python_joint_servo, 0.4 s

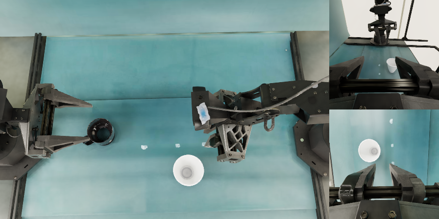R joints 0 -11 26 8 52 -3, -22 -90 186, -12 40 -91, 99 0 -13, 31. L joints -1 -56 72 -1 -11 0, -1 178 269, -1 -100 -8, -100 0 2, 67. Camera -163 6 855, 30 1 -95, -1 -100 -1
right.servo_j([-0.003, -0.184, 0.451, 0.148, 0.899, -0.049])
right.gripper.move(0.031)
left.servo_j([-0.010, -0.973, 1.253, -0.018, -0.200, 0.000])
left.gripper.move(0.067)

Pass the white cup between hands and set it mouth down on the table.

right.servo_j([-0.015, 0.209, 0.119, 0.216, 1.217, -0.081])
right.gripper.move(0.030)
